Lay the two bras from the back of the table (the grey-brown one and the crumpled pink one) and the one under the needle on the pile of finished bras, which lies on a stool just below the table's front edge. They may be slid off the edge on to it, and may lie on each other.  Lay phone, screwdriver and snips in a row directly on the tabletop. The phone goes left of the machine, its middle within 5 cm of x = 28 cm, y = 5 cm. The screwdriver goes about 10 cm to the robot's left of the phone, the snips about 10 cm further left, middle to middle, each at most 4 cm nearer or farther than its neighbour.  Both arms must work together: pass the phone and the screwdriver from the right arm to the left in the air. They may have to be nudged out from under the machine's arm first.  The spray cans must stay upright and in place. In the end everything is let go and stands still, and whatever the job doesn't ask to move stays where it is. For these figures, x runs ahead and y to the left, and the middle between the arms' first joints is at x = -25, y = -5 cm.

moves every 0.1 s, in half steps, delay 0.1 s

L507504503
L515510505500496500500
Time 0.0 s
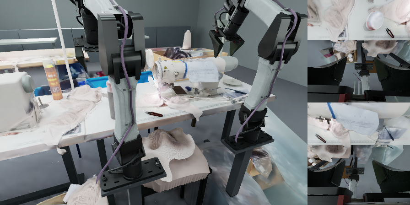C527 R581542463483587546594501534087 L443544413485589542594499534087

L534522512499492498500
L553532516499488498500
L567532520501482502491
L568530521504476502491
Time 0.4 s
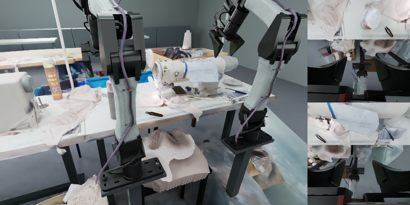C527 R581542463483587546594501534087 L447549415488591539594498534087

L563528522505472504494
L560532524507470503494
L560534524507468503495
L561534526507468503500
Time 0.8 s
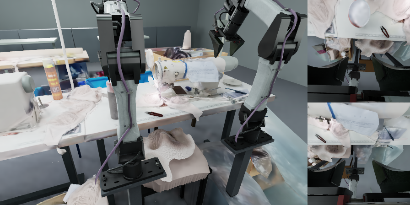C527 R581542463483587546594501534087 L462557419485592535592499540075

L539518518507472503500
L539522521507472503494
L541534524504470502494
L557550528500470500500
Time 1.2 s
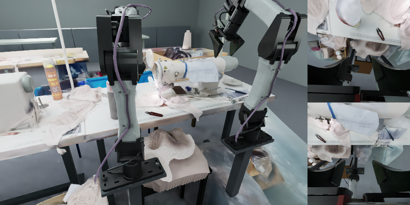C527 R581542463483587546594501534087 L471561422481592535587499549070

L540542522498476501500
L533546526498472501495
L534550531499468503495
L546562535498466501500
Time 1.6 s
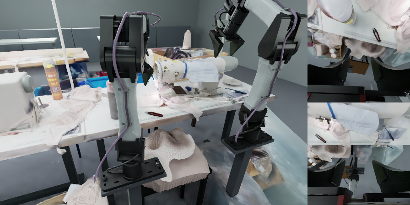C527 R581542463483587546594501534087 L479568426479592533582498557066

L535552525497474502500
L529552527498470501495
L526554531499466503495
L532568536498464501500
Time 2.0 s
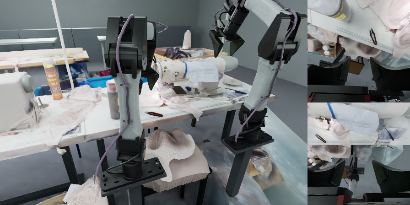C527 R581542463483587546594501534087 L486576431477593528575498566061

L526556526497472502500
L521554529499470503495
L520556532499466503500
L525568541499462503500
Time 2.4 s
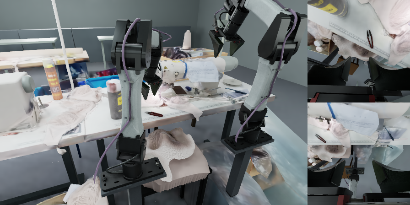C527 R581542463483587546594501534087 L491585436475594523565499576057

L520552532499470503500
L520538535504472502500
L515524535506474501500
L517528534504474502500
